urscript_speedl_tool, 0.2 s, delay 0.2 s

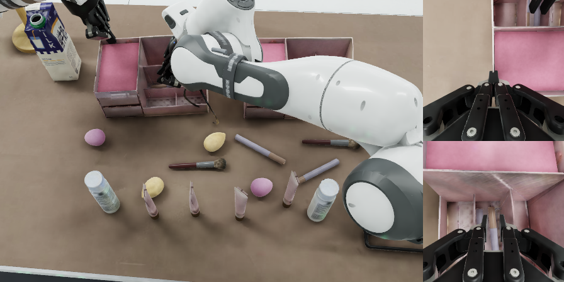R -154 802 657, -54 83 14, 2 -16 99, 20. L -281 749 737, 26 96 1, 3 0 -100, 3. Camera 863, -3 86 50, 100 4 0

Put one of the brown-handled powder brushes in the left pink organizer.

speedl(in_tool([0.040, -0.036, -0.092, 0.04, -0.17, 0.00]), a=5) # right
rq_move(196) # right
speedl(in_tool([0.000, 0.000, 0.000, 0.00, 0.00, 0.00]), a=5) # left
rq_move(255) # left
